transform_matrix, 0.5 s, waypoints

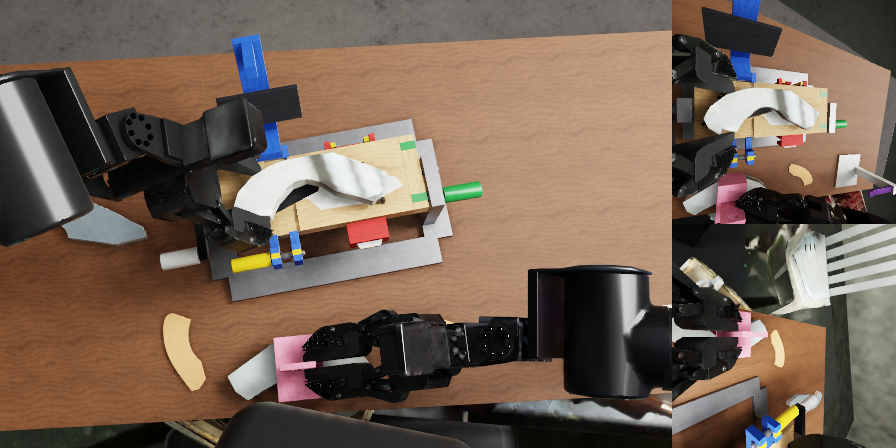R 195 22 300, -4 82 -57, 100 4 0, 7. L 382 72 363, 1 -50 -86, -99 -12 6, 53. Camera 163 0 1266, 20 -1 -98, -6 -100 0
right matrix: -0.023 0.999 -0.036 0.195 0.574 0.042 0.818 0.022 0.819 -0.002 -0.574 0.300; gripper: 0.007
left matrix: 0.135 -0.991 0.010 0.382 -0.855 -0.121 -0.504 0.072 0.500 0.059 -0.864 0.363; gripper: 0.053

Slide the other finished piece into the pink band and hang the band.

right matrix: -0.023 0.999 -0.037 0.195 0.574 0.043 0.818 0.022 0.819 -0.002 -0.574 0.300; gripper: 0.004
left matrix: 0.132 -0.991 0.014 0.348 -0.854 -0.121 -0.507 0.101 0.504 0.055 -0.862 0.434; gripper: 0.040
